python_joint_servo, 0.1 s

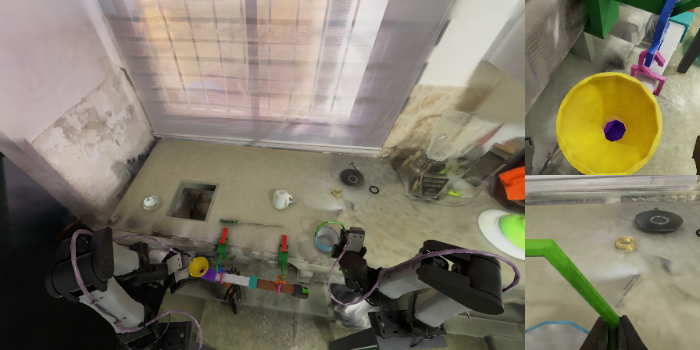R joints 56 96 14 56 62 25, 277 -245 104, 97 -14 -21, -15 -99 -3, 5. L joints 20 104 22 -7 51 91, 216 333 -16, 28 -73 -63, -94 -33 -4, 89. Camera -79 64 875, 64 -3 -77, -4 -100 0
right.servo_j([0.981, 1.668, 0.240, 0.972, 1.082, 0.436])
right.gripper.move(0.005)
left.servo_j([0.346, 1.821, 0.389, -0.120, 0.895, 1.596])
left.gripper.move(0.089)

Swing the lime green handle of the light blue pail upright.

right.servo_j([1.012, 1.962, 0.184, 1.570, 1.160, 0.214])
right.gripper.move(0.000)
left.gripper.move(0.090)
